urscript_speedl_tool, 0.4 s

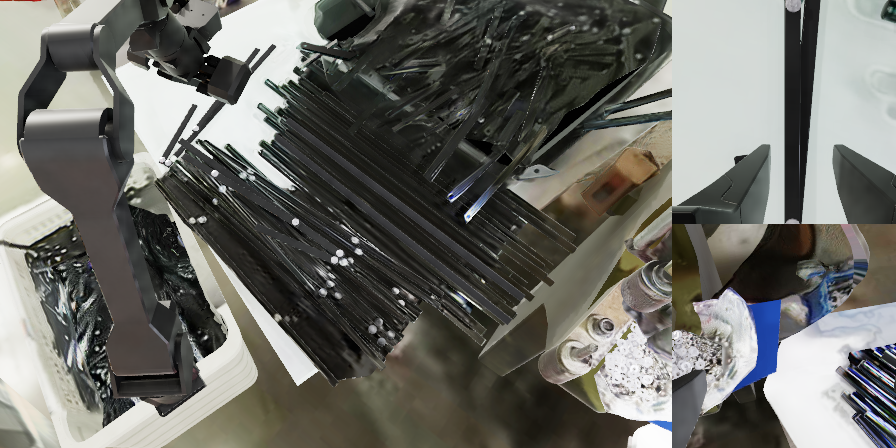R 347 438 -30, 59 66 47, 62 1 -78, 86. L -204 653 565, 16 95 26, 89 -2 -46, 29. Camera 713, 0 90 44, 100 0 0

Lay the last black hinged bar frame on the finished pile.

speedl(in_tool([0.000, 0.000, 0.000, 0.00, 0.00, 0.00]), a=5) # right
rq_move(0) # right
speedl(in_tool([-0.005, 0.000, 0.033, 0.00, 0.00, 0.00]), a=5) # left
rq_move(171) # left
